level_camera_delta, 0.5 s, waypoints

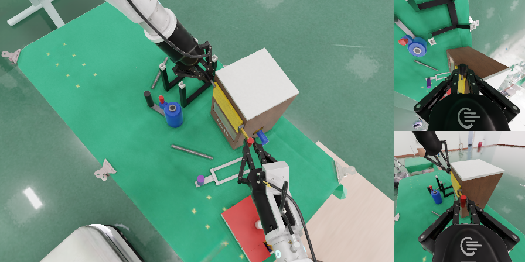R 137 647 203, -15 35 93, 99 0 16, 17. L 31 648 405, 45 89 5, 79 -43 44, 17. Camera 895, 0 94 34, 100 0 0

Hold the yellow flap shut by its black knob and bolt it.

R495499511501501500483 L500500500500500500483
